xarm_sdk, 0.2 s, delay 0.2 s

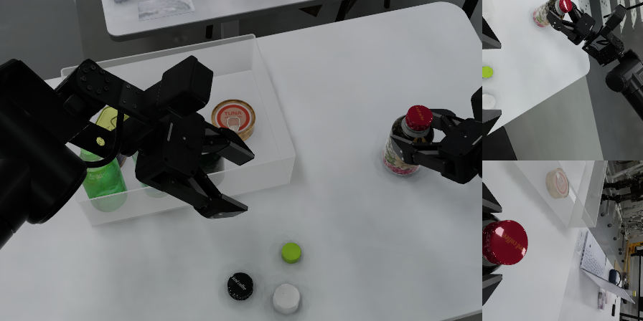R 607 -349 88, 79 45 -43, 49 -87 0, 66. L 491 -44 250, -27 -72 -64, -94 35 1, 64. Camera 157 35 867, 50 -12 -85, -24 -97 0
right.set_servo_cartesian([606.6, -349.1, 87.7, -179.7, -64.6, 29.3])
right.set_gripper_position(524)
left.set_servo_cartesian([491.0, -44.0, 249.8, 179.3, -50.1, -110.0])
left.set_gripper_position(512)

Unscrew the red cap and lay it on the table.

right.set_servo_cartesian([603.0, -340.1, 108.9, -180.2, -64.7, 32.4])
right.set_gripper_position(405)
left.set_servo_cartesian([490.8, -44.2, 249.7, 179.3, -50.1, -109.9])
left.set_gripper_position(509)
